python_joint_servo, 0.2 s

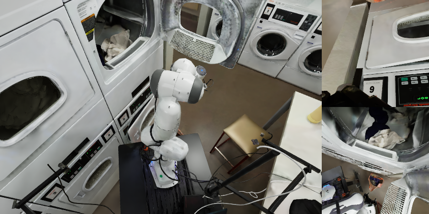R joints -39 7 9 -138 40 155 -99, 483 -252 1226, 35 12 -93, -51 85 -8, 88. Camera -351 84 2283, 56 -11 -82, -19 -98 0
arm.servo_j([-0.689, 0.125, 0.161, -2.410, 0.700, 2.698, -1.727])
arm.gripper.move(0.088)

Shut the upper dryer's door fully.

arm.servo_j([-0.770, 0.010, 0.121, -2.456, 0.797, 2.564, -1.915])
